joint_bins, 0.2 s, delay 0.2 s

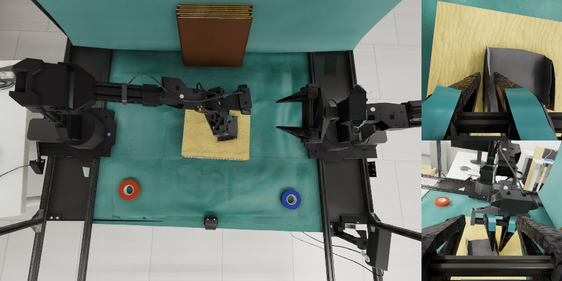R joints 0 -54 68 0 -14 -9, -1 -182 289, -1 100 -1, 99 1 15, 62. L joints 5 19 1 1 42 -2, 41 -57 114, 4 -45 -89, -99 -10 0, 16. Camera -162 16 794, 17 -2 -98, 0 -100 2

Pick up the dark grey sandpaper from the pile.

128 128 128 128 128 128 255 128 129 127 126 129 130 51
